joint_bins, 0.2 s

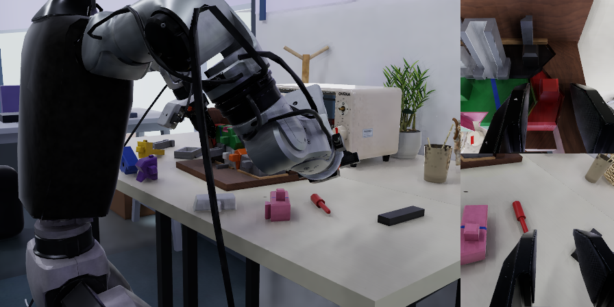R joints 0 -99 51 9 64 -59 17, 252 -271 97, 79 54 -30, 61 -71 33, 29. L joints -56 67 -37 -2 55 -58 -55, 329 177 79, 50 -4 -87, 8 100 0, 33. Camera -232 -733 236, 55 81 -19, 83 -56 0

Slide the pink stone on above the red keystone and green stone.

138 115 134 110 130 129 131 95 127 132 129 125 121 127 124 104
